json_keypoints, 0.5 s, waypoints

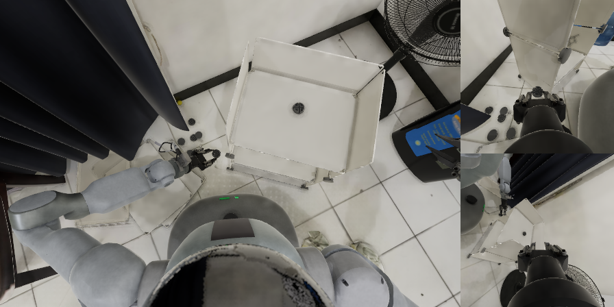R 257 -431 776, 74 51 -45, 56 -9 82, 30. L 393 65 213, 39 -62 -68, -85 -53 -1, 38. Camera 136 5 1243, 24 -1 -97, -4 -100 0
{"right": {"points": [168.2, -491.3, 829.8, 242.7, -428.5, 755.6, 270.5, -432.8, 796.4]}, "left": {"points": [345.9, 138.7, 295.3, 367.9, 49.3, 213.0, 417.4, 80.1, 213.4]}}

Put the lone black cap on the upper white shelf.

{"right": {"points": [168.0, -491.2, 829.8, 242.3, -428.4, 755.2, 270.6, -432.8, 796.8]}, "left": {"points": [264.8, 109.5, 441.7, 269.4, 18.0, 360.6, 314.8, 33.2, 360.2]}}
